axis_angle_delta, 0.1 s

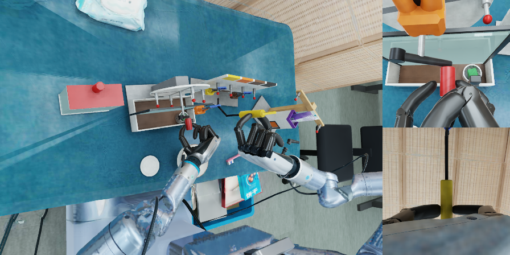R 391 67 404, 96 8 -25, -10 99 -6, 15, tips -5 100 108, -24 112 138, -25 80 84, -39 82 69, -57 80 61. L 382 55 125, 56 16 -81, 12 -99 -11, 23, tips 25 94 113, 55 113 138, 46 80 85, 53 84 62, 67 80 48. Camera 347 493 797, 4 -56 -83, -4 -83 55

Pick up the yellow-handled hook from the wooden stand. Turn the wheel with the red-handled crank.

right position: 0.0 -3.5 1.2; rotation: -0.75 -0.66 0.11 4.7; gripper: 0.0; index: 0.0 0.0 0.0
left position: -0.2 0.1 -0.2; rotation: -0.04 1.00 0.01 0.6; gripper: 4.3; thumb: 0.3 -0.3 0.5; index: 0.1 0.7 0.3
